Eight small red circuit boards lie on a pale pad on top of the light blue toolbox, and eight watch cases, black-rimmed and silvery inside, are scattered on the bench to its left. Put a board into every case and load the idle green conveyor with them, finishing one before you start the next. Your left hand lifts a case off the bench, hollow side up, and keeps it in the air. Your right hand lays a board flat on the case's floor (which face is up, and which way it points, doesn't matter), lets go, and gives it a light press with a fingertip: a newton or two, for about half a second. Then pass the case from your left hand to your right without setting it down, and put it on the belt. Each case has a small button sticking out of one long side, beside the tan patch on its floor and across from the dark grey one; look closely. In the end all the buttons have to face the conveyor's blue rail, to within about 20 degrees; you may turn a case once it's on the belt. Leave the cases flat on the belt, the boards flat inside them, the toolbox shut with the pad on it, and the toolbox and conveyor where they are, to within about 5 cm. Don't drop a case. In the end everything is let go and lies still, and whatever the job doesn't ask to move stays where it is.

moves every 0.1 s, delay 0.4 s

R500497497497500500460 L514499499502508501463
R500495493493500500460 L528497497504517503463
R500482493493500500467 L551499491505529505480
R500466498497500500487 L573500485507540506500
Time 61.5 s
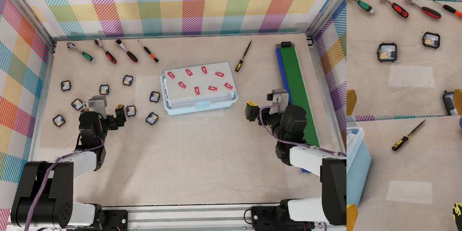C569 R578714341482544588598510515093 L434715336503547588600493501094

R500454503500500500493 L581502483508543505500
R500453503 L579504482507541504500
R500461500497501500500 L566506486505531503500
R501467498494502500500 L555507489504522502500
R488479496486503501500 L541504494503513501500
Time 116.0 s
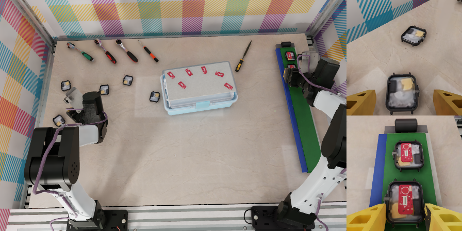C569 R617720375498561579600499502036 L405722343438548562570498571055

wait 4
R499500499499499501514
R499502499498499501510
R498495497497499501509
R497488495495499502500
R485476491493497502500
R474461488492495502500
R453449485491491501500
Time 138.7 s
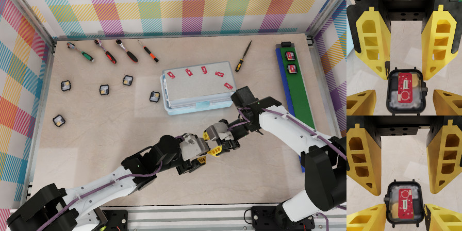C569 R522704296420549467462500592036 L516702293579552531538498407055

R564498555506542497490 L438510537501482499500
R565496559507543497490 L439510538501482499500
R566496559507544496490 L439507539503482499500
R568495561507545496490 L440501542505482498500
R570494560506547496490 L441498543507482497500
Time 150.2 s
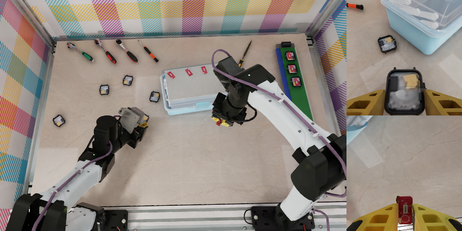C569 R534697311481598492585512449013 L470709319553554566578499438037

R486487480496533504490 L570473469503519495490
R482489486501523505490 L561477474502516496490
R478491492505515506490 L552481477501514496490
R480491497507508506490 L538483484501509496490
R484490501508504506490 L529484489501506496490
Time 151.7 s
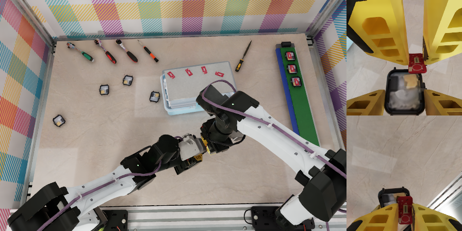C569 R522700292478596482540492409013 L515704294578554531538499408037

R501501502 L501494501
R502501501 L501494501
R502501500 L501495501
R501502500 L501495501
L501495501
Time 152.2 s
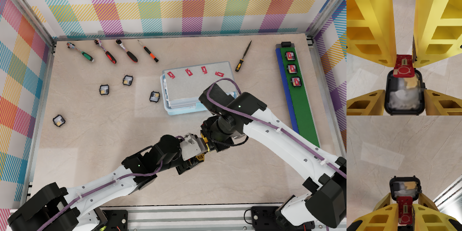C569 R521696293474596488539499408013 L517703293579553531538498408037

L501495501
L501496501
L501497501
L501498501
hold
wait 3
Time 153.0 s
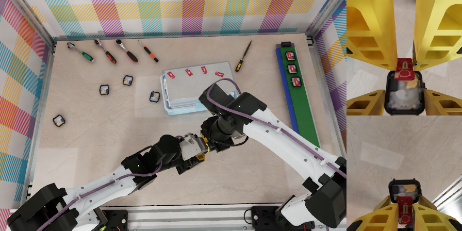C569 R521696293474596488539499408013 L517702294579552532538498408037

hold
R497504501501500500490
R493508502502500501490
R493511501
R492511499
R493509498
R495507499501500500490
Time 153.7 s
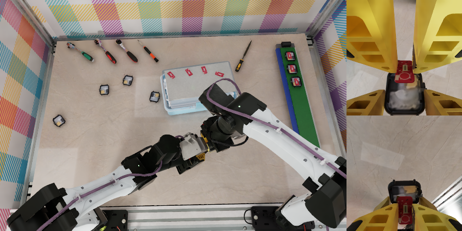C569 R521697293474596488539499408013 L517701294579552532538498408037

R496504500
R497502500
R498502499
R498502498
R498502498
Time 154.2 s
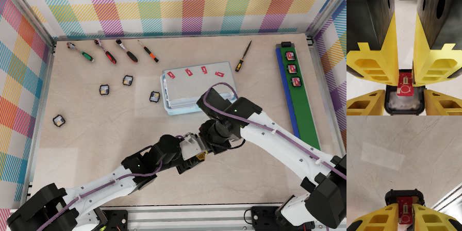C569 R520701292473596489539500408013 L517701294579552532538498408037

R498501498
R498501499
R498501499
R498501499
R499501499
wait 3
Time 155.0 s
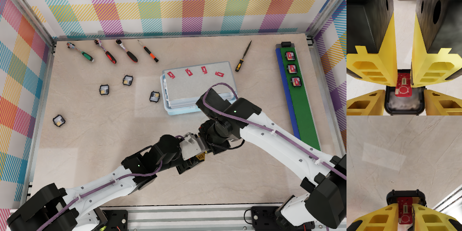C569 R520701293473596490539501408013 L517701294579552532538498408037

R501501497498499499514
R503501495497499499506
R505495492493499498500
R508489490489499498500
R506488494487499498500
R502487499487500499500 L499502499
R502490500489500500500
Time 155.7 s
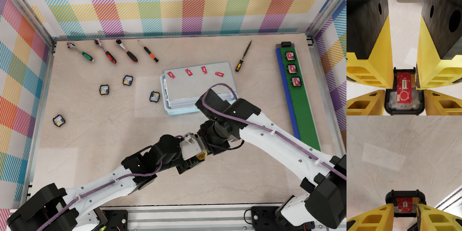C569 R519701292474596490539501408020 L517701294579552532538498408037

R503493496491499500500 L499502499
R502496493493499501489
R499498494495499502489 L499502499
R497501495495499502495
R496504495495499501500
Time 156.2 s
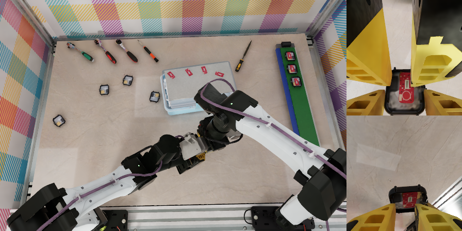C569 R520699293476596483538493408018 L517701294580552532538498408037

R496506496496500501500
R496508497496500502500
R495512495496500501500
R495515493495500501500
R495513494495500501500
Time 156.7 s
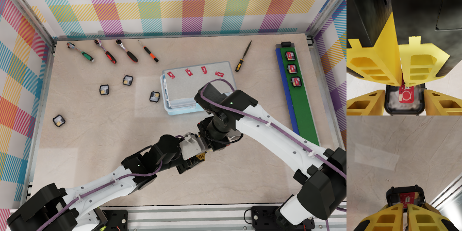C569 R520700293476595482539492408003 L517701294580552532538498408037

R497510495495500501500 L501498500
R498507496496500500500 L502495501
R498507496496500500500 L502495502502500498490
R500504495495500499500 L502495502502500498490
R502501494494500499500 L502495502502500498490
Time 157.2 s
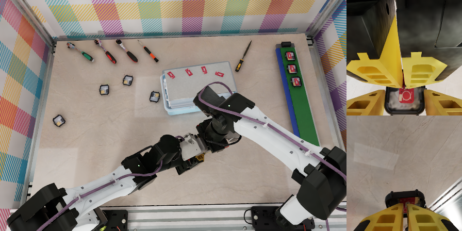C569 R519702292475595481539492408003 L516703293578554531538498408037

R504495494494499499500 L503495502502500498490
R506489494494499498500 L503495502502500498490
R508485495495497499500 L503495502502500498490
R509482495495495500500 L502496501
R515482497498484504500
R520481499500474508500 L499502499
R522481501504461514500 L498505498
R522480502507451520500 L497506498498500503490
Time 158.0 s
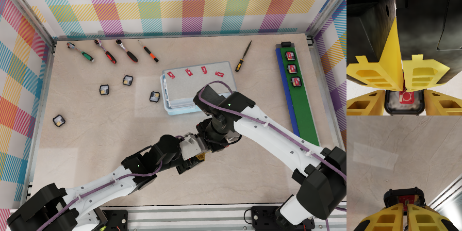C569 R519701292475595481540492409003 L517701294579552532538498408037

R516480501511445527500 L497507497498500503490
R511480500513442532500 L497507497498500503490
R505481499515443536500 L497507497498500503490
R502483496516444539500 L497507497498500503490
R499485494519447541500 L497507497498500503490
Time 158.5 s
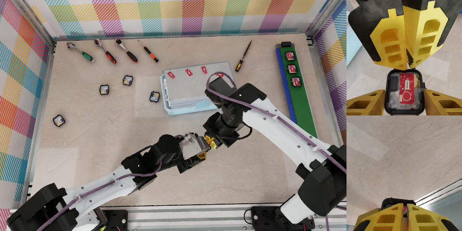C569 R526698294472593476569502428003 L518700294581549533538499408037

R497489493520449542500 L497506498498500503490
R496492493524452543500 L498505499
R494492497528455546500 L498503499
R494495499533458546500
R493496504538460548500
